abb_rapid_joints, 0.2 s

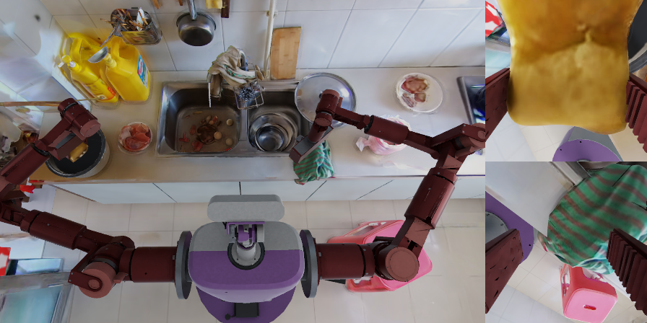R joints 23 56 1 -104 96 93 29, 399 -238 148, 0 0 -100, 64 -76 0, 59. L joints -49 23 17 -114 -90 118 -96, 393 606 260, -7 42 -90, 81 -51 -30, 65. Camera 12 2 1221, 32 0 -95, -2 -100 -1
T_ROB_R: MoveAbsJ [23.0,55.6,1.1,-103.8,95.7,93.2,29.3], vmax, fine, tool0;
T_ROB_R: g_MoveTo 58.5;
T_ROB_L: MoveAbsJ [-49.4,22.7,16.7,-113.6,-90.5,117.7,-95.8], vmax, fine, tool0;
T_ROB_L: g_MoveTo 65.3;

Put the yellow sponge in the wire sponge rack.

T_ROB_R: g_MoveTo 58.0;
T_ROB_L: MoveAbsJ [-48.8,28.4,17.6,-113.3,-87.0,117.6,-86.8], vmax, fine, tool0;
T_ROB_L: g_MoveTo 24.4;
